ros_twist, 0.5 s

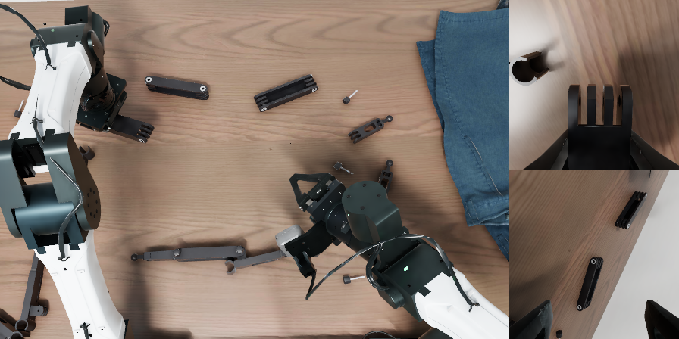R 268 -50 137, 65 53 -54, 33 45 83, 57. L 436 308 72, -1 10 -99, 93 -36 -5, 33. Camera 30 19 907, 34 1 -94, -2 -100 -2

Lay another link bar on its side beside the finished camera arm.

right_twist: {linear: {x: 0.000, y: 0.000, z: 0.000}, angular: {x: 0.00, y: 0.00, z: 0.00}}
right_gripper: {position: 0.058}
left_twist: {linear: {x: -0.056, y: -0.129, z: -0.007}, angular: {x: -0.16, y: 0.13, z: 0.02}}
left_gripper: {position: 0.023}
